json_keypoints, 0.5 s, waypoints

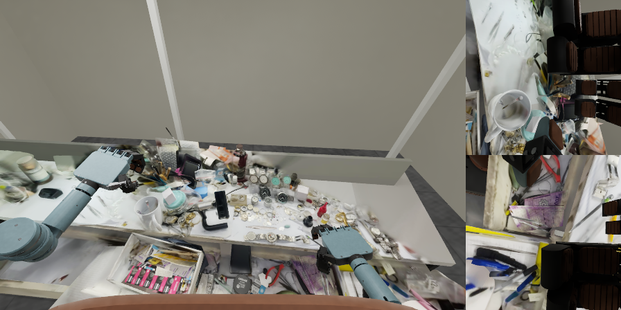R 346 -308 28, -23 -8 -97, -91 37 19, 105, tips -75 -55 119, -105 -172 114, -83 -189 108, -14 -81 61, 5 -92 52. L 508 330 249, 26 3 -97, 96 11 26, 36, tips -73 78 104, -75 121 111, -53 135 111, -12 83 62, 8 92 53. Base. Camera 57 0 704, 78 1 -63, 1 -100 -1
{"right": {"points": [373.9, -299.0, 144.5, 402.4, -331.3, 16.4, 289.1, -285.1, 40.1], "thumb": [-75.5, -55.4, 119.3], "index": [-105.0, -171.7, 114.0], "middle": [-83.4, -188.6, 108.1], "ring": [-14.1, -81.3, 61.2], "little": [5.4, -91.6, 52.0]}, "left": {"points": [476.8, 326.9, 364.5, 534.2, 333.1, 255.8, 480.9, 327.1, 241.4], "thumb": [-72.7, 78.1, 104.3], "index": [-74.6, 121.2, 110.7], "middle": [-52.7, 134.9, 110.7], "ring": [-12.1, 82.7, 61.5], "little": [8.3, 91.6, 52.6]}, "base": [0.0, 0.0, 0.000]}

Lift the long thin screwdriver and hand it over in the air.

{"right": {"points": [374.9, -296.2, 142.5, 404.5, -331.0, 15.2, 291.2, -283.7, 37.0], "thumb": [-75.3, -55.8, 119.1], "middle": [-83.3, -188.5, 108.2], "ring": [-14.1, -81.4, 61.5], "little": [5.4, -91.8, 52.7]}, "left": {"points": [476.9, 327.0, 364.6, 534.8, 333.3, 255.9, 480.7, 327.1, 241.4], "thumb": [-72.5, 78.2, 104.2], "index": [-74.5, 121.0, 110.6], "middle": [-52.5, 134.4, 110.5], "ring": [-12.1, 82.9, 62.0], "little": [8.3, 91.6, 52.7]}}
